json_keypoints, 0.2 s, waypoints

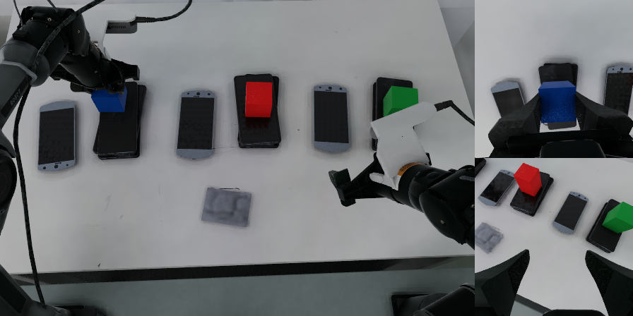R 229 -199 115, 52 20 -83, 37 -93 1, 93. L 411 237 85, 20 0 -98, -2 -100 0, 47. Camera -13 11 728, 40 -2 -92, -2 -100 1
{"right": {"points": [166.6, -223.1, 214.4, 208.8, -146.4, 114.8, 250.2, -251.2, 115.4]}, "left": {"points": [386.9, 237.3, 202.7, 410.6, 203.3, 85.2, 411.9, 270.4, 85.2]}}

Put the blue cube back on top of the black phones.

{"right": {"points": [167.3, -222.9, 215.2, 208.9, -145.7, 115.5, 250.5, -251.6, 115.8]}, "left": {"points": [370.8, 233.6, 193.7, 398.6, 202.3, 77.1, 400.0, 264.2, 77.2]}}
